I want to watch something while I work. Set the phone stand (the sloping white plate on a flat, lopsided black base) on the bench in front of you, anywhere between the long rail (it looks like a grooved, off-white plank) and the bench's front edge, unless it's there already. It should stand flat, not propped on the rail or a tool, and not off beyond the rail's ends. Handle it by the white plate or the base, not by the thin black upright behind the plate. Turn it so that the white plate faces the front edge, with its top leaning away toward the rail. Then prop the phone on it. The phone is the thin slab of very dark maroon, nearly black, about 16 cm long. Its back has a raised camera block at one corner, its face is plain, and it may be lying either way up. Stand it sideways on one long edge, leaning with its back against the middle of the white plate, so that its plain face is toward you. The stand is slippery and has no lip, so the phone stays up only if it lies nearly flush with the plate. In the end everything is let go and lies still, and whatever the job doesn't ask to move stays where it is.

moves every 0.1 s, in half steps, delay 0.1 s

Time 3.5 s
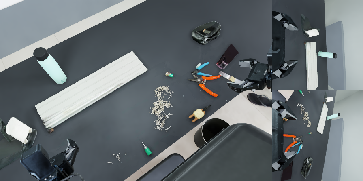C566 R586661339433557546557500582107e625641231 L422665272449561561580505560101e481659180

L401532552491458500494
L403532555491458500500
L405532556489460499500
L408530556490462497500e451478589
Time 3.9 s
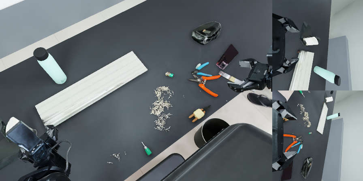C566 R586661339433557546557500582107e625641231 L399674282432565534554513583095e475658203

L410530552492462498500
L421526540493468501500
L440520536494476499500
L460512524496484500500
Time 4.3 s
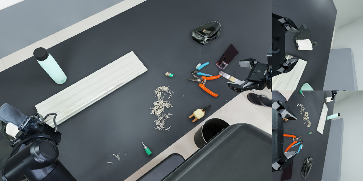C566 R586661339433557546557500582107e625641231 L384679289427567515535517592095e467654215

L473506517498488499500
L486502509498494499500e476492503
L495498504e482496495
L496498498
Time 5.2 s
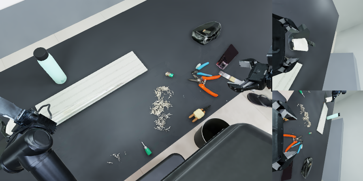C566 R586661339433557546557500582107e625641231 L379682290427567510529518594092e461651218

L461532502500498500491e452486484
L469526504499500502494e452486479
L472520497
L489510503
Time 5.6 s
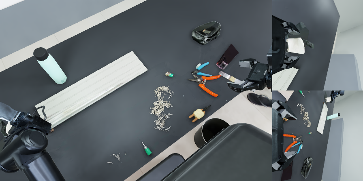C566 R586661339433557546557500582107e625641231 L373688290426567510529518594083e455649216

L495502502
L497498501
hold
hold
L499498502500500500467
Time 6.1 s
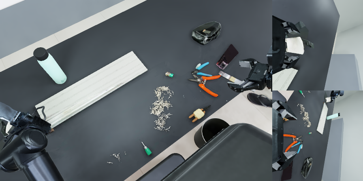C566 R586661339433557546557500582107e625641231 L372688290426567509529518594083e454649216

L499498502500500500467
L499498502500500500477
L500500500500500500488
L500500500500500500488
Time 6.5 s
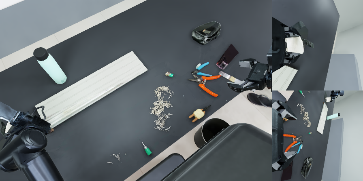C566 R586661339433557546557500582107e625641231 L372688290426567509529519594063e454648216

L500500500500500500488
L500478500
L500454500
L496436503
L495434504e474486498
L496460503e477490492
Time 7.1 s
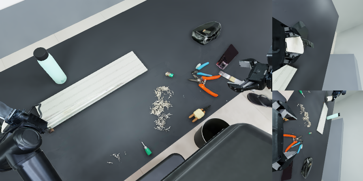C566 R586661339433557546557500582107e625641231 L373679291427568510529518594063e453648217

L491482500
L497496501
L497496501
L497496501
L497494501
L497496501
hold
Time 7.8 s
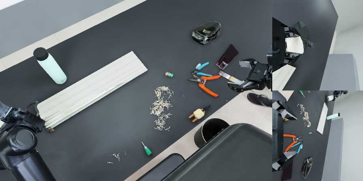C566 R586661339433557546557500582107e625641231 L372677290426567510529518594063e451647216

hold
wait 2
L526500502500506500490
L552500505500510500490
L592506510501518498490
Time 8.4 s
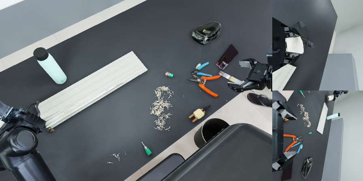C566 R586661339433557546557500582107e625641231 L376676291426566512531518593063e453649214

L617508514499524497490e534530457
L630508514499526497490e535528455
L628506510499526502490
L631506512500526500490
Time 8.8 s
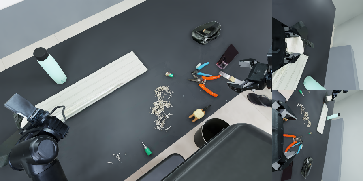C566 R586661339433557546557500582107e625641231 L404676294430566526549518586063e461654207

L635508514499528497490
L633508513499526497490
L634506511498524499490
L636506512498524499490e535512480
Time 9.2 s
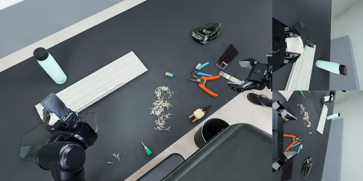C566 R586661339433557546557500582107e625641231 L426676297434566536561518577062e469658202

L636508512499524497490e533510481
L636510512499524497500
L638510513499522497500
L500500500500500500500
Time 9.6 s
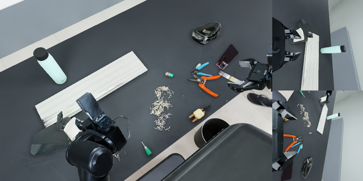C566 R586661339433557546557500582107e625641231 L452676300441566546572518567051e475659200

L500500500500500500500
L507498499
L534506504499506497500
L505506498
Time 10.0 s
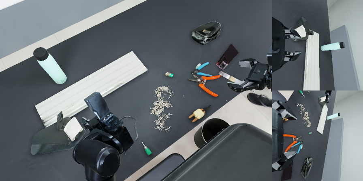C566 R586661339433557546557500582107e625641231 L452676300440566546572518567051e476659200

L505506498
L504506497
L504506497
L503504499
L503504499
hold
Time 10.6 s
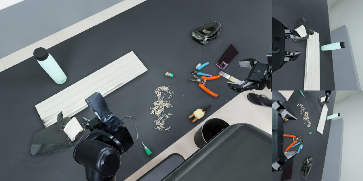C566 R586661339433557546557500582107e625641231 L452676300440566546572519567051e476660199

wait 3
L485504481505496503518
L468506463509492505518
L455512445510490507539
L448512436513488509530
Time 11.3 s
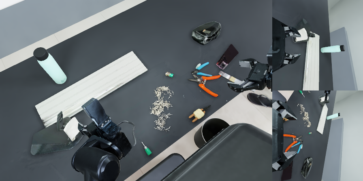C566 R586661339433557546557500582107e625641231 L445677292435560547567516572084e473659189

L457512444510490507518
L470510457506492505500
L483504480504496502500
L495502493
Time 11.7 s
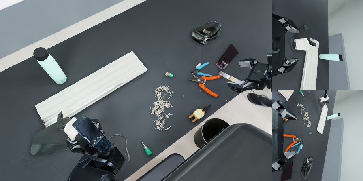C566 R586661339433557546557500582107e625641231 L440679286432557546564515576095e471658180

hold
hold
hold
L482508509501498503494
L467518521501498503494
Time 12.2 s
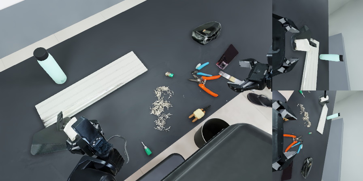C566 R586661339433557546557500582107e625641231 L439680286432556546563514576094e470658180

L454526528501498503489
L448524529501498503492
L457520522501498503495
L467512519
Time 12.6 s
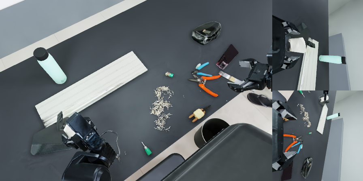C566 R586661339433557546557500582107e625641231 L431685291431555546563515576083e468658183

L484506510
L492500503
L497498501
hold
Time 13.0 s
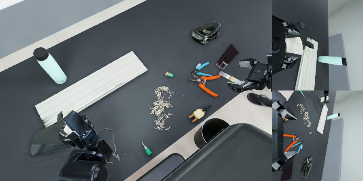C566 R586661339433557546557500582107e625641231 L429686292430555546563515577083e467658185

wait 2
L497498501500500500460
L499498502500500500460
L500500500500500500471
L500500500500500500480
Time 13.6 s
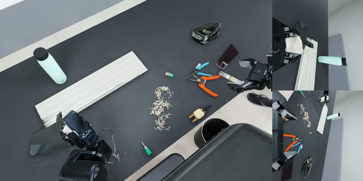C566 R586661339433557546557500582107e625641231 L429686293430555546563515577063e466658185

L500500500500500500480
L500500500500500500480
L503482499496500495490
L505464498490500493490
L504454500488500489490
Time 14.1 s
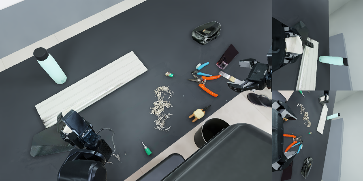C566 R586661339433557546557500582107e625641231 L431683291434561543564517575063e467658189

L504454502484498487490
L498468504492498494490
L494482508
L497496501
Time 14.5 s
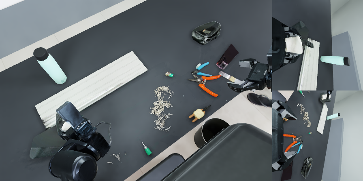C566 R586661339433557546557500582107e625641231 L431679292436566538564518575063e468658194

L499496502
L499496502
L499496502
L499496502
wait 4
L525500504500506500490
L547502509500512500490
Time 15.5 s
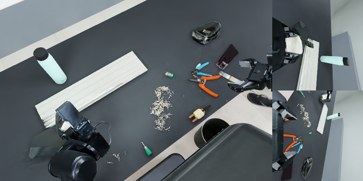C566 R586661339433557546557500582107e625641231 L432678292436566540565519574063e469659194

L575508512499518497490
L586510513498520499490
L589508515498520499490
L589508515499520497490
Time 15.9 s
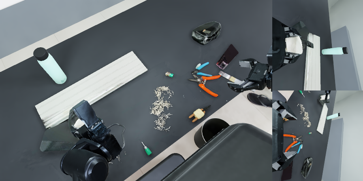C566 R586661339433557546557500582107e625641231 L447679295442566547574519565063e471659194

L587508514500520500490
L590510513500520500490
L584516512499518497490
L573522511499516497490
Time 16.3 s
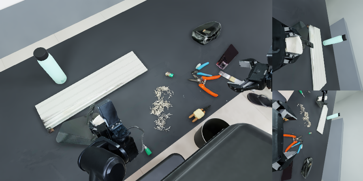C566 R586661339433557546557500582107e625641231 L464680298449566555582518554063e474660194

L542534506500510500490
L518542500
L503538495
L505528496
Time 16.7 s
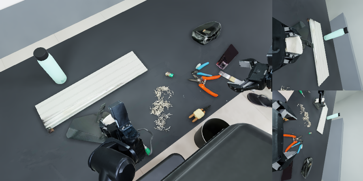C566 R586661339433557546557500582107e625641231 L469687299451566557584518551063e474660192

L504516497
L504508497e489498499
L502504496e488498501
L501504498
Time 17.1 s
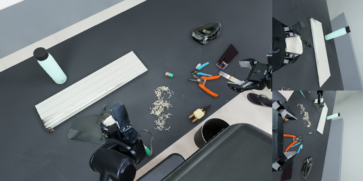C566 R586661339433557546557500582107e625641231 L469688299451566557584518551063e473659192

L501504498
L501504498
L501504498
L501504498
L501504498
L501504498
L501504498
L501504498
L501502498498500499518
L501502498498500499518
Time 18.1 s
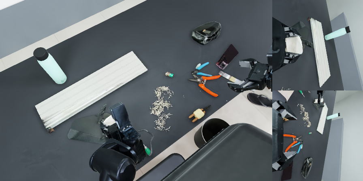C566 R586661339433557546557500582107e625641231 L469689299451566557584518551065e472659192

L500500500500500500515
hold
hold
hold
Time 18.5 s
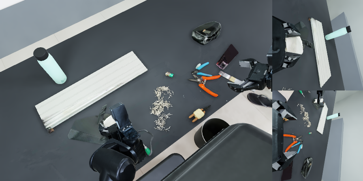C566 R586661339433557546557500582107e625641231 L469689299451567557584518551080e473660191

hold
L511484488
L523470474
L536456462500500500505
L541448456500500500505
L535456464
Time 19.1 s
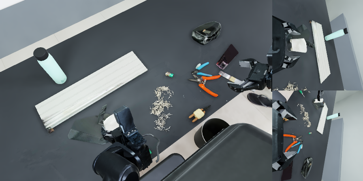C566 R586661339433557546557500582107e625641231 L475680292451566556584519551084e476660189

L526466473
L513482484e529502492
L505494496e521502495
hold
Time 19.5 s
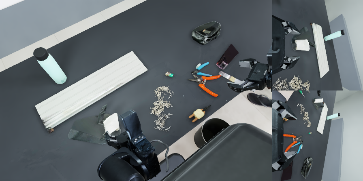C566 R586661339433557546557500582107e625641231 L478676288451566557584518551084e480660186

hold
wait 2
R506504510503494495500 L497494501507512499494
R510510519507488490500 L497488501514522498494
R518518530511480483491 L489480499525532500484
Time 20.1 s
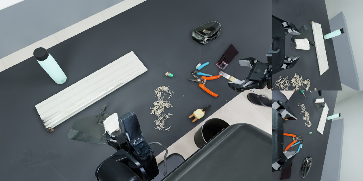C566 R587662341433558545553495585107e627640234 L478675289457564564588515545080e474658182

R525522538513476480491e548470541 L490474502530540498487
R530524543514474478488e549468548 L487474495530542502481e384440419
R530526543515472476492 L488474496531542501487
R529526544515472476490 L493480492528544499480
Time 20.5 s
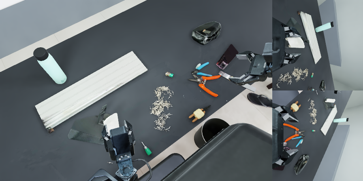C566 R593666349434564540534478591094e635635242 L477669290482545587598504518059e453648168

R529526544515474476493 L490482493527544500486
R528524546515474476491 L488484494529542501483
R528524546512472477494 L483486493530540500490
R530522547510472476500 L483490493523542503494
